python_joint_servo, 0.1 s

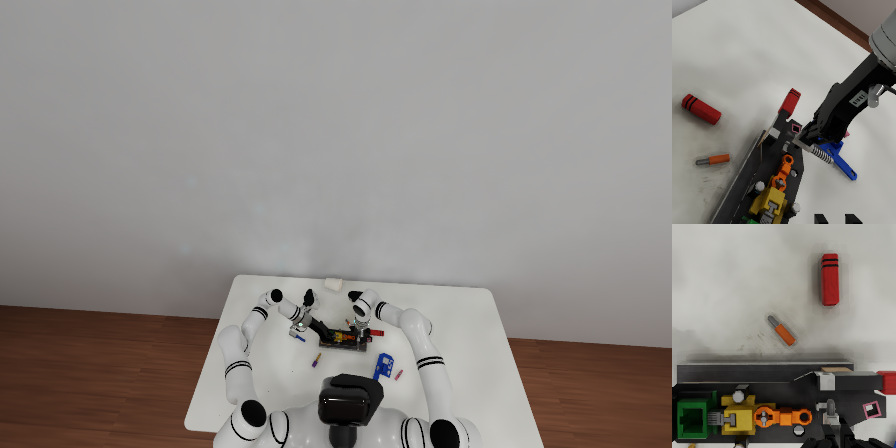R joints 92 97 -172 -49 112 60 56, 368 -59 117, 0 1 -100, -7 -100 -1, 7. L joints -53 -90 125 44 -116 -76 59, 344 64 161, -16 -62 -76, -87 -27 41, 20. Camera -51 22 1338, 66 3 -75, 4 -100 0
right.servo_j([1.607, 1.693, -3.006, -0.861, 1.954, 1.048, 0.974])
right.gripper.move(0.007)
left.servo_j([-0.919, -1.569, 2.179, 0.760, -2.018, -1.332, 1.021])
left.gripper.move(0.020)

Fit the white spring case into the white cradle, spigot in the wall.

right.servo_j([1.573, 1.721, -2.945, -0.831, 1.886, 1.072, 0.971])
right.gripper.move(0.000)
